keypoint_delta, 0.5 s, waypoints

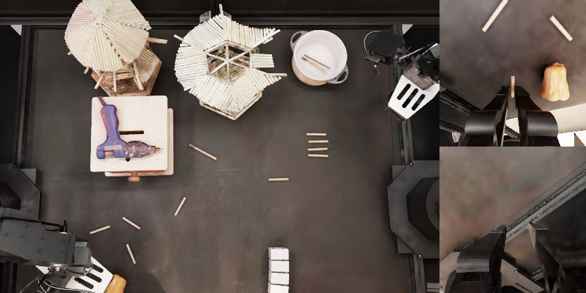R 365 764 220, 2 100 -2, 64 1 77, 25. L -266 817 -121, -15 94 -31, 89 0 -45, 3. Camera 871, 1 99 16, 100 -1 0

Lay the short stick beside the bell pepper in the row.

R500500500497500496503501503 L639493588545495490549495464
